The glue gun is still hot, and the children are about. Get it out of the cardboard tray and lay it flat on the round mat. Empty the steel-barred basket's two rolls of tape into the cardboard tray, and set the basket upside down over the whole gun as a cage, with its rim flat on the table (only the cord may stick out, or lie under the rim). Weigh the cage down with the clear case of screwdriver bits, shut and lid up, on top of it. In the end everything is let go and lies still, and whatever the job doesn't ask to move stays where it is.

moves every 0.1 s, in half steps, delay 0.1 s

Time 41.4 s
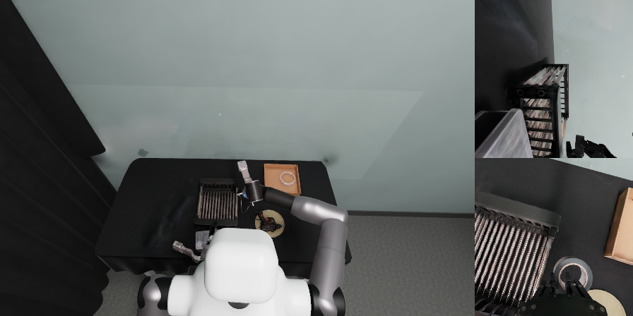C551 R509775414487586549597502523015e588706343 L475786379510520597501402520018e430752241

R550498531493518500490e506508495 L500492503
R567500540492522499490 L499488506
R541500525497514500490 L500494503
R542500526497512500490 L497484510500504503500
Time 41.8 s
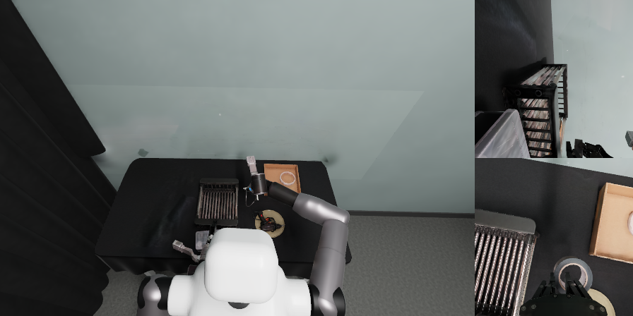C551 R520774421494588547599502511015e589707343 L475785380510521597501402521018e429752242

R552502531494514499490 L493472515501508504500
R567502540494520499490 L488462521503508508500
R541500525497514500490 L491474514504504505500
R538506524497508500490e500514497 L492474516503508508500
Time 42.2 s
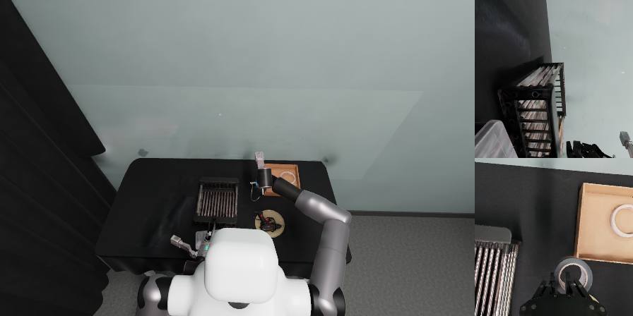C551 R530775426499590545600501501015e590706343 L474781382514521597506402521018e425753244

R548514532497506500490e502518496 L493470520502514513500
R560522535497510500490 L486460528502516516500
R562526534498506501490 L490460527505516516500
R562526534 L492460526506516518500
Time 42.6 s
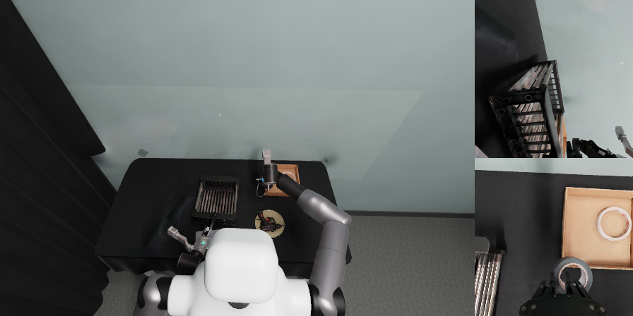C551 R540778433500590544600501498015e590708342 L472776386523523595518404520018e418753249

R566530533 L495466524504516519500
R561536532 L496464525507518520500
R558542532 L497462527507520520500
R544538522 L495470524505514516500
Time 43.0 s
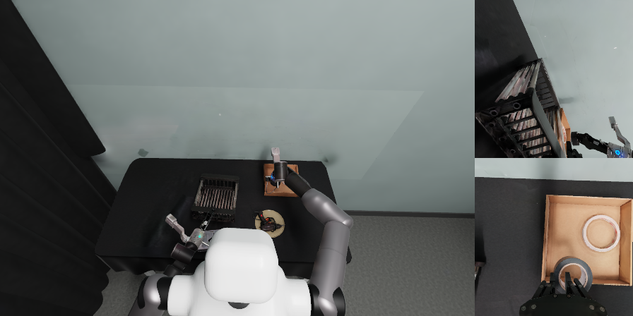C551 R552784440500590544600501498015e590709342 L472771390532525591533407514018e411753256

R529548513 L499466526507516520500
R520564510 L506464525508524524500
R511572505 L507456530508526528500
R503568500 L508458528507524530500
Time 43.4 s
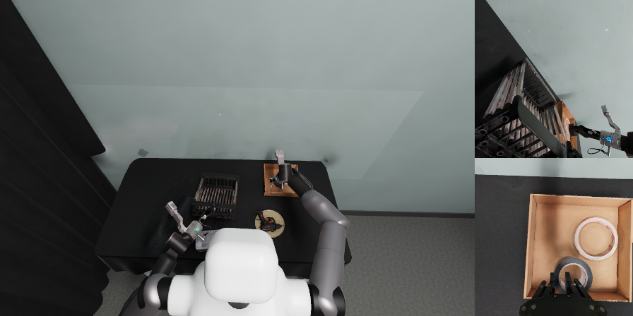C551 R557793443500590544600501497015e588712342 L473766394540528587547412506018e404752265

R496550498 L513460525507524530500
R498538497 L517462523508524528500
R499522498e486520498 L518466521507524527500
R499516498e490516497 L517470520507522527500
